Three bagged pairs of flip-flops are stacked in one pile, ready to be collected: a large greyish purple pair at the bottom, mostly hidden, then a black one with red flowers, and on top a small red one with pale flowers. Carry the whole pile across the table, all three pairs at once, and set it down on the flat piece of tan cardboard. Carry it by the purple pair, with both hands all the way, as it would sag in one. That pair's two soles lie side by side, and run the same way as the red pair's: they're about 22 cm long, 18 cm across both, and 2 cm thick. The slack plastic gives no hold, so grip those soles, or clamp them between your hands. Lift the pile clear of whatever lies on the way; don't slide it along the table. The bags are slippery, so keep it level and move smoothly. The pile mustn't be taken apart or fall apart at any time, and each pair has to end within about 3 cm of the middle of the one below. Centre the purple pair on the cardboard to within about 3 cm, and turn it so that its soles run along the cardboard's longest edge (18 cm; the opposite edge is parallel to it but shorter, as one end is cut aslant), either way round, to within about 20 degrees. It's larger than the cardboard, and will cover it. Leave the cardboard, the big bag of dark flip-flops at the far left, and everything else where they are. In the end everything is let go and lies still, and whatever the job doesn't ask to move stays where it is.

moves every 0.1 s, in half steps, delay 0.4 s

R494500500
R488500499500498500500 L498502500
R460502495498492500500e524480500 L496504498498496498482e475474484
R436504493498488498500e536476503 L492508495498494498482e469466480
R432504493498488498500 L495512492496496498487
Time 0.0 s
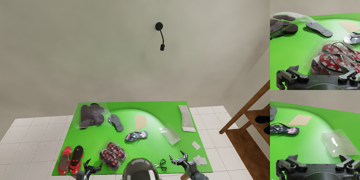C545 R579786351472557577594500534103e589742202 L418790337520558579597499476103e440754195

R432504493498488500494 L496512494496496496479
R428506491498486500494 L492512493498494496482e477474486
R424504493498486498495e541490519 L492512493498494498487e471466484
R422504492498486498495e546490523 L495518490494496498479
R419506488496484500500 L496514494496496496482
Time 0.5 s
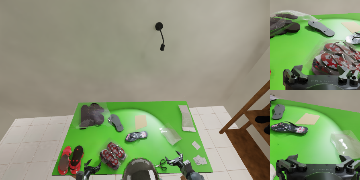C545 R568787350467558574591500540103e594739203 L417791337518559579598497480084e436750192

R423508488496486500500 L494514496498494496487e481476491
R424506493498486498500 L494514496498492496479e475470488
R422506490498486500500e543512543 L495518492496494498482
R424504493498486500500e545512549 L494514494496496498487
R425508489498484498494 L494514494496494496481e480480495
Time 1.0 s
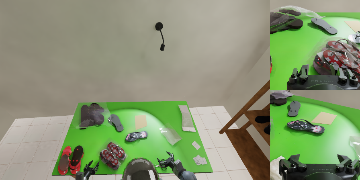C545 R549789348460561568586500551095e602739208 L416793336516559579599494484053e433746190

R424508491498484498494 L494514496496494496483e474474492
R424508491498486500495 L497518492496496498488
R424506495498486500500e531530570 L494516494498494498500
R424510493498486500500e574506618 L494516496498492496500e486484497
R428514491498484498500e576498638 L494514496496494496500e476478496
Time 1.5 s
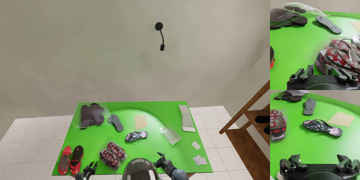C545 R531792345453563561579499561092e611744220 L414796335513561578599491490025e429741189

R428516491498484498500 L496516494496496498500
R428514495500486496500 L496516496496494496500
R428516493498486498500e520512644 L496516496496494496500e484488499
R430518493498484498500e506512639 L496516500498494496500e476482500
R436518499500486496500 L498518498496494498500
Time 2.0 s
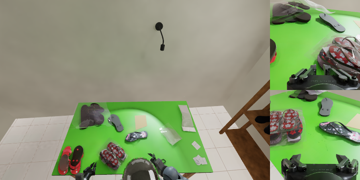C545 R512794343446565554571501570089e622749244 L413799334511562578599488495018e425738188

R442516500500488498500 L498516498496494498500
R454510501498490500500e483510575 L500508500e480486503
R468512502498494498500e487504565 L500506500500498498500e472478502
R472510506500494498500 L500510498498498498500
R474510502 L500510500
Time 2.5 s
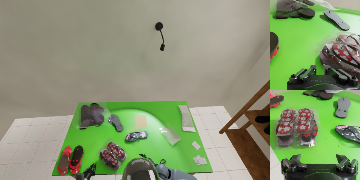C545 R495799342442567547563500578089e624752275 L412803334509564577599486500018e422736188

R480510503500496500500 L500506500e476486504
R484508501e495492540 L498504500e470478504
R486508499500496498500e497486546 L500508498498498500500
R494504502 L500506498
R494504504 L502504500e480486505
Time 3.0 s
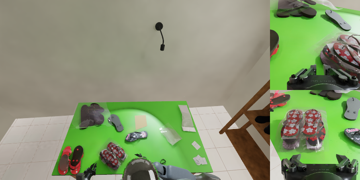C545 R487801342440568543559501581089e620755287 L412804334508563577599484503018e419734189

R492506503e498488534 Le473480506
R490508503498498500500e497482544 L502504498
R494506506 L500504498498500498500
R498504504
R496502498e501494510 Le490494503
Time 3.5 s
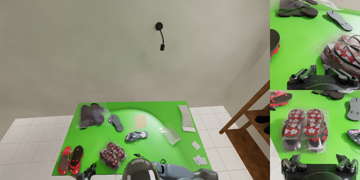C545 R484802342439568541557501582089e619754294 L412805334507564577599484504018e414731189

R496500498e501494510 Le490494503
hold
hold
hold
R494508504 L498508506
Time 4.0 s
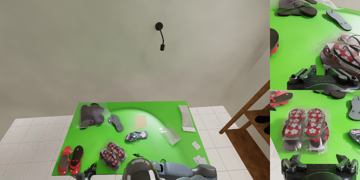C545 R483803343439568540556501583089e619752299 L412805334508564576599483504018e412730190

R487516509 L497514514
R471532520e475506536 L498530532500498498500
R460546527502500502500e465510548 L497542542498498496500e459538543
R458552531 L497546546498500494500e454536549
R462554527 L499544544
R462544525 L499542540
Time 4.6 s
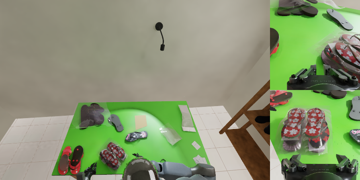C545 R481806344439568540556501583089e617753301 L412807336508564576598483504018e410731192

R470538524e468506534 L502534534500498498500
R475530518e473498536 L500528528
R481524519 L502522522e478510527
R485520513 L503518518e474502524
R487516509 L503514514
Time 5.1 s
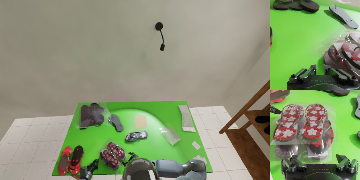C545 R471817350438567541556501583089e607758309 L412817347509564576598480505018e402741203

R492510505e490490521 L503510508
R492506503e492486526 L502506506
R494506506 L502506506
R496504502502500502460 L502502504
R498502500500500502460 Le492496505
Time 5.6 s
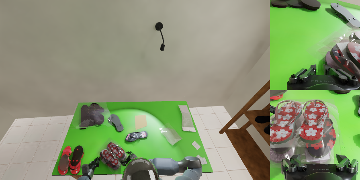C545 R466822354439568541557501582089e602758314 L412822352509564576598480505018e399744208

R500502496500500500460 Le492494503
R502502498500500498460
R502502498500500498460
R500502498498500500460
L506500500
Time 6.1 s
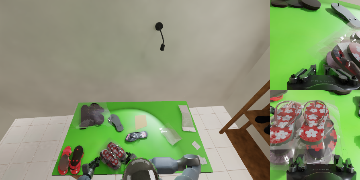C545 R465822355438566542557501582066e601757317 L412823353509564576598480506018e398745209

L510500501
Re499488516 L510498503
Re499484520 L510498503
R502504498 L510500501
R502504498 L510500501
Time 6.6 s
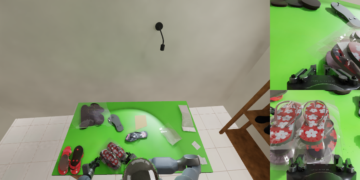C545 R465822355438567542557501582066e601757318 L413823352509564576598480506018e398745209

L506498502e494496504
L504498500e492496503
L504498500
L504500500
L504498502
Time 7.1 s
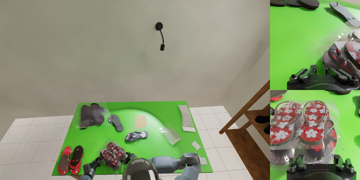C545 R465822355438567542557501582066e601755320 L414823352509564576598480506018e398745209

L504498500
L504498500
L504498502
L504498502
L504498500
L504498500
L504498502
L504498502
L506498500
L508498501
L510498501
L510498503
Re497492512 L510498503
Re497492512 L510498501
L508498501
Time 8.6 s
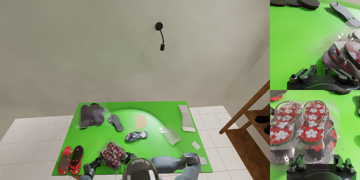C545 R465822355438567542557501582066e601755320 L414823352508565576598480506018e397744210

L508498501
L508498501
L508498501
L508498501
L508498501
